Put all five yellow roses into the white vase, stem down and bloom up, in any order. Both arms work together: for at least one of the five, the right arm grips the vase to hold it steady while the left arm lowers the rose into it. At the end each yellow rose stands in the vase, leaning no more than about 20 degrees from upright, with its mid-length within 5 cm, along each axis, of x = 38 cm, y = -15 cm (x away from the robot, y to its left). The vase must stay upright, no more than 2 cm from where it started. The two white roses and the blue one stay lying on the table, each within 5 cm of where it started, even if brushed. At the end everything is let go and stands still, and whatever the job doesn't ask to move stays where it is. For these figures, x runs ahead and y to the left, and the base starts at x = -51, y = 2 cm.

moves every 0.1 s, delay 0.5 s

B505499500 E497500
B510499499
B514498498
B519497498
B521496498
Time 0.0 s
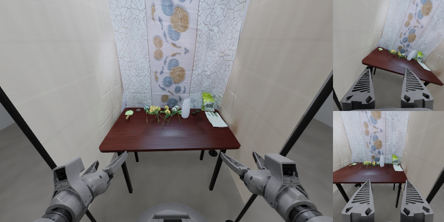C531 R573601333500533594600500501119e554562171 L444605333499538593595471513119e459561169 E500530

B522496498
B522496498
B522496498
B522496497
B522495497
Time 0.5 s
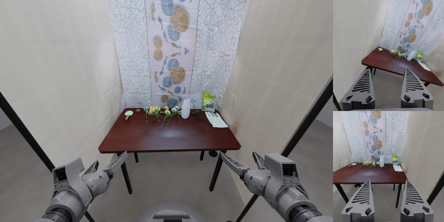C531 R572602336501533594600500499119e551562174 L443606337500538593595471512119e456562174 E500530

B522495497
B522495498
B522496498
B522496498
B522496498
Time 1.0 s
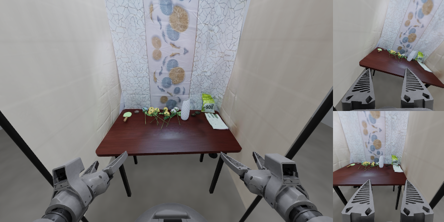C530 R572604336500533594600500500119e553564174 L443608337499538593595471513119e457564173 E500530

B522496497
B522495497
B522495498
B522495498
B522496498
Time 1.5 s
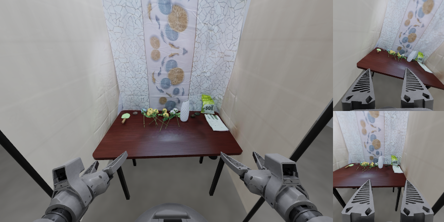C530 R571600334500533594600500500119e552561172 L442604334499538593595471513119e457561170 E500530

B522496497
B522496497
B522496497
B522495498
B522495498
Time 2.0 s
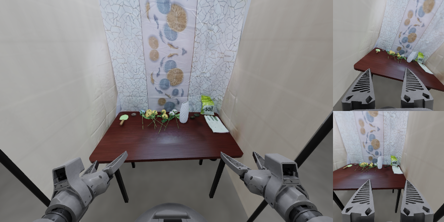C529 R572602335502533594600500498119e549563173 L443606338501538593595471510119e454563174 E500530

B522495498
B522495498
B522496497
B522496497
B522496497
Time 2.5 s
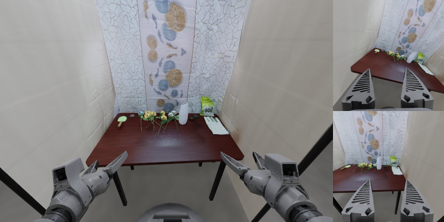C531 R570604336501533594600500499119e549565174 L441608337500538593595471512119e454564174 E500530

B522496498
B522496498
B522495498
B522495498
B522495497
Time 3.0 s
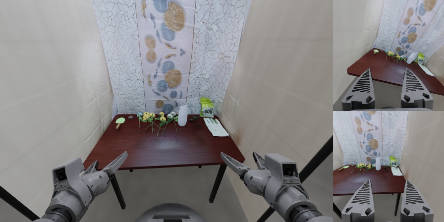C530 R572605337501533594600500499119e551565175 L443609339500538593595471512119e456565175 E500530

B522496497
B522496497
B522496498
B522496498
B522495498
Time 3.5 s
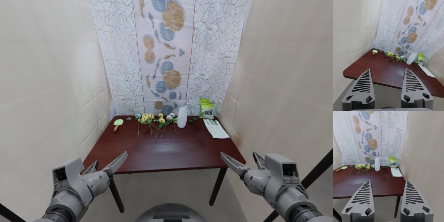C530 R572603337500533594600500500119e552563175 L443607337499538593595471513119e457563174 E500530

B522495498
B522495497
B522496497
B522496497
B522496498
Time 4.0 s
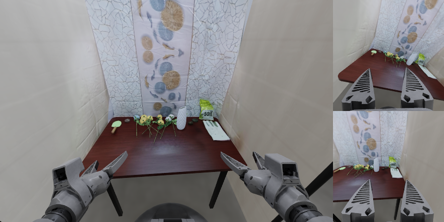C530 R575604339500533594600500500119e555565177 L447608339500538593595471512119e460564176 E500530

B522496498
B522496498
B522496498
B522495497
B522495497
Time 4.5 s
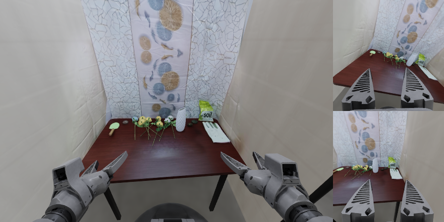C530 R567606335501533594600500499119e546567173 L438610336500538593595471512119e451566173 E500530

B522495497
B522496498
B522496498
B522496498
B522496498
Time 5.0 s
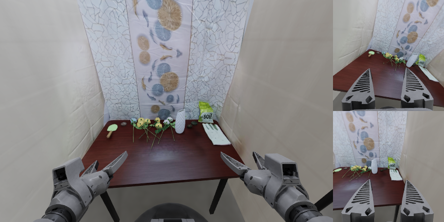C530 R572602336500533594600500500119e552562174 L443606337500538593595471512119e457562173 E500530

B522495498
B522495497
B522495497
B522496497
B522496498
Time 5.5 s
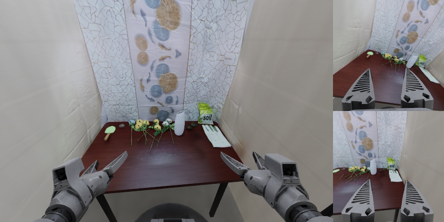C530 R572603337501533594600500499119e551564175 L443607339500538593595471512119e456563175 E500530

B522496498
B522496498
B522496497
B522496497
B522496498
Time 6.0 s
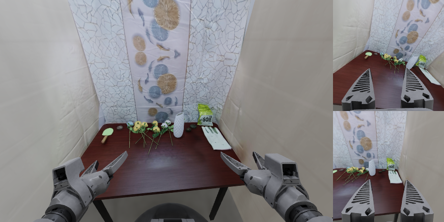C530 R571601335500533594600500500119e552562173 L442605335499538593595471513119e456561171 E500530

B522495498
B522495498
B522495497
B522496497
B522496497
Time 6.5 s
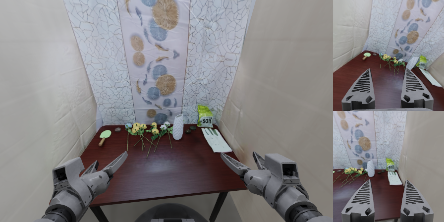C530 R573604339500533594600500500119e553565177 L444608340499538593595471512119e458564176 E500530

B522496498
B522496498
B522496498
B522495498
B522495497
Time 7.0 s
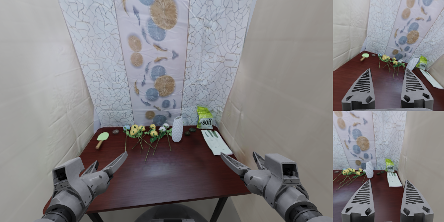C530 R569603337501533594600500499119e548564175 L440607338500538593595471512119e453564174 E500530

B522495497
B523496497
B523496498
B523496498
B522496498
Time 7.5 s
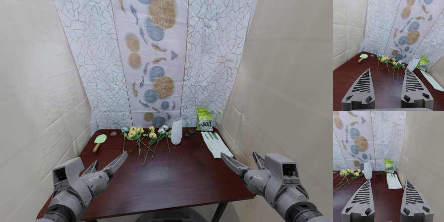C530 R570603338500533594600500500119e550564176 L441607339500538593595471512119e455563175 E500530

B522496498
B522496497
B522496497
B522496497
B522495498
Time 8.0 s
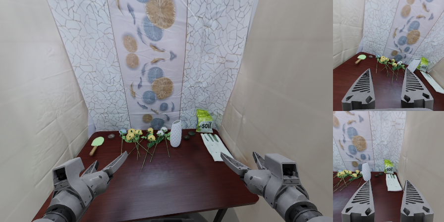C530 R573602337501533594600500499119e551563175 L444606339501538593595471511119e456562175 E500530

B522495498
B522495498
B522496498
B522496497
B522496497
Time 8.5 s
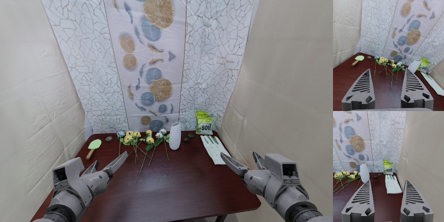C530 R572603336500533594600500500119e552564174 L443607337500538593595471512119e457563173 E500530

B522496497
B522496498
B522496498
B517496498
B512497499
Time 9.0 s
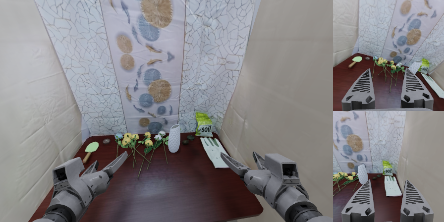C530 R574599334501533594600500500119e554560172 L445603335500538593595471512119e459560171 E500530

B508498499
B505498500
hold
hold
hold
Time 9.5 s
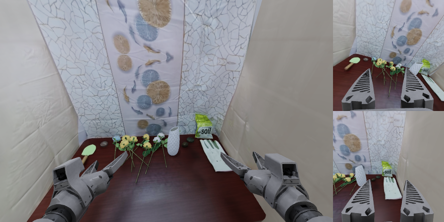C530 R571604338500533594600500500119e551565176 L442608338500538593595471512119e456565174 E500530

hold
R498501502 L501502505499502501500
R496502504500498500500 L502504509498503502500
R492505507500496500500 L506505519497506503482e465534521
R488507510500495500500 L507507527496509504482e454546534
R485508512501494501500 L511508534496512506472
R484507513501494501500 L510510537495513506482
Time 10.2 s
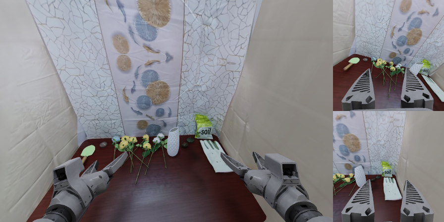C530 R569605335501533594600500499119e549566174 L441609337501538592595472511119e452567174 E500530

R487505511501495500500 L507507531496510505492
R486505511501495500500 L508505532497510505482
R485507512500494501500 L508509534495511505481
R486506511500495501500 L506507530496510505491e460515558
R487505511501495501500 L505505531496510505482e459506557
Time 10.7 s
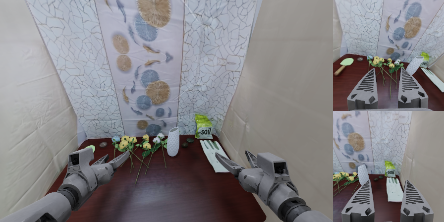C530 R565608339494533594600500506119e552572177 L443615347510546588598478500084e437584188 E500530

R484507512501494501500 L503511534494511507482
R487505511501495500500e513513511 L501507530496509506492
R485505512501494500500e515514513 L496506528494508508490
R482508514501493501500 L501510528490510508489e439456564
R480509516501492501495 L490509530487510511491e436439576
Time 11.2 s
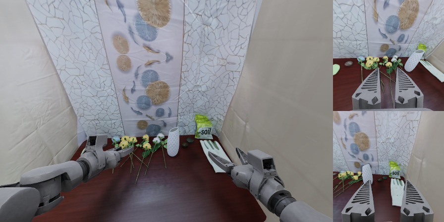C530 R559611344486532594599501514119e556579182 L448620361522555581598485484054e420597217 E500530

R479508516501492501495 L479503530487507512500e449430576
R479507517501492501500 L474497528488505512500
R479508517501492501500 L476494526488505511500
R479508516501492501500 L479492525488505510500e489427563
R480507516501492501500 L477488528489504510500
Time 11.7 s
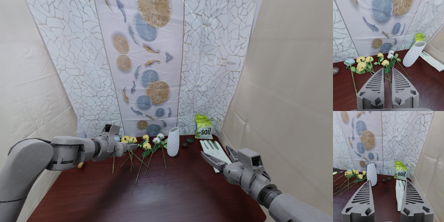C530 R552615350476531592597501525118e561586188 L454628371531568567594489467027e397587245 E500530

R480507516501492501500 L478482532490503510500
R480507517501492500500 L484480531490503509500
R480506517501492500500 L492483531491500507500e527438555
R480506517502492501500 L499486531492497507500e536449552
R480506517502492501500 L513492530494492506500e539469545
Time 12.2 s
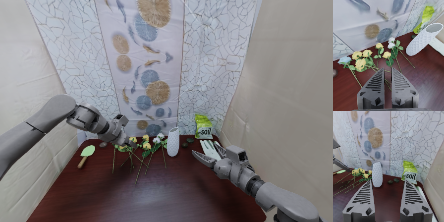C530 R542620357464530588593502537114e567594198 L450635376525588540590494456026e385555279 E500530

R480507517501492501500 L524501525496488505500
R482505515501493501495 L527513514497487504500
R486504513501494501495 L523516508497489503500
R488503511501495500500 L519514506497491502500e526492517
R492501507501497500500 L512507505499494501500e518487512
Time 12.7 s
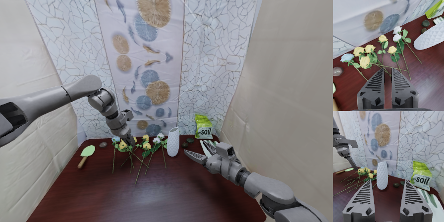C530 R533625365452528583587502550114e571600210 L446638382513598518590496457026e396531305 E500530

R493500506501497500500 L512498511501495501500
R493501505501497500500 L512501507500495501500
R494501506501497500500 L510505503499495501500
R494501505 L507505502499496501500e514491507
R495501504 L505506501499497501500e515489507
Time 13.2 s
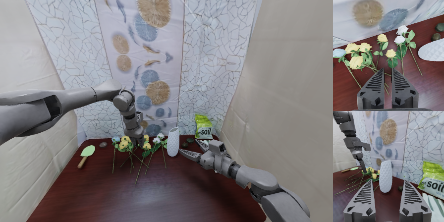C530 R526628371444527578581502558109e573603220 L456646385503599512597500475026e411529317 E500530

R496500503500499501500 L507497508501497500500
R497501503500498500500 L506498506
R496500503 L504501502499497501500
R496499503 L503503501499497501500e513492505
R497500502 L504503502e512491504
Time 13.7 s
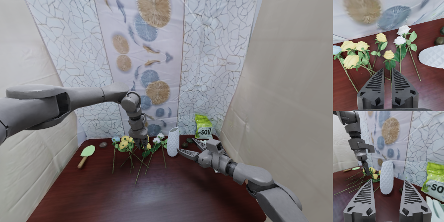C530 R523629373441526576579502561109e574604223 L460649386500599510598502482026e418526321 E500530

R498501501 L505495507
L503496504
hold
hold
hold
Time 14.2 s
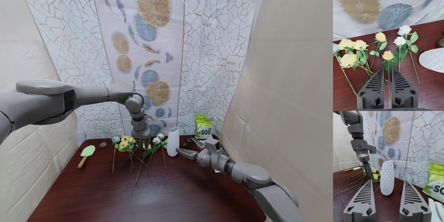C530 R522630374439526575578502562109e574605225 L462651386499600509599503486026e423524322 E500530

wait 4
R496501505500499500500 L499505500
R492503510 L499510500
R485505518 L498519499
R480507525500499501500 L498525499
R488504519 L498518499e508505503
R490502518 L499515499e509504503
R487505518 L501511504
